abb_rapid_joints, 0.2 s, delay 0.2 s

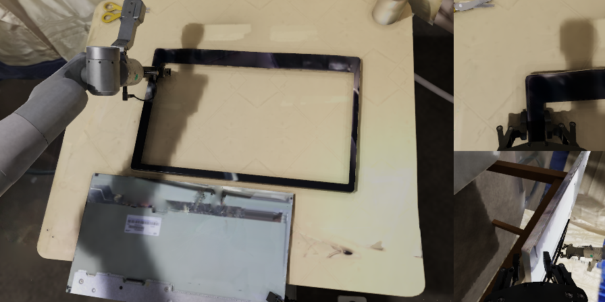R joints 25 69 -125 -94 -60 30 -46, 102 -195 9, 46 76 -46, 4 50 87, 33. L joints -54 8 71 -40 -83 37 28, 617 111 16, 48 -5 -88, -9 -100 1, 23. Camera 152 -202 857, 29 14 -95, 4 -99 -13
T_ROB_R: MoveAbsJ [25.0,69.0,-125.0,-94.5,-59.7,30.0,-46.3], vmax, fine, tool0;
T_ROB_R: g_MoveTo 33.1;
T_ROB_L: MoveAbsJ [-53.7,8.1,70.6,-39.8,-83.1,36.6,28.2], vmax, fine, tool0;
T_ROB_L: g_MoveTo 23.0;

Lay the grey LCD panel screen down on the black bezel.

T_ROB_R: MoveAbsJ [25.1,68.9,-124.9,-94.2,-59.4,29.6,-46.9], vmax, fine, tool0;
T_ROB_R: g_MoveTo 0.0;
T_ROB_L: g_MoveTo 0.0;
